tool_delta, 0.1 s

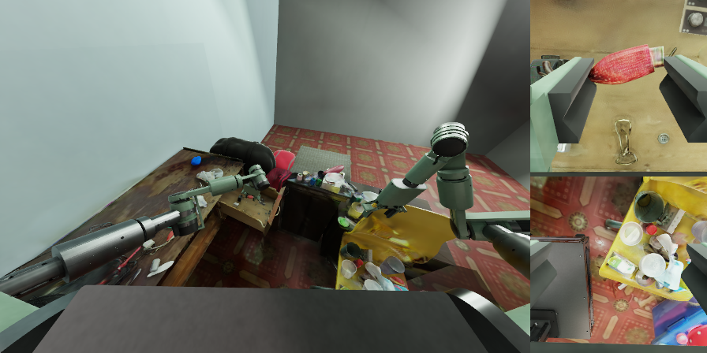R 445 525 327, -1 100 3, 100 1 -1, 75. L -93 741 594, -15 95 29, 93 24 -30, 41. Base. Camera 630, 0 68 73, 100 0 0

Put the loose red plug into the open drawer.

R500500500 L497502537500500500495 B500500500
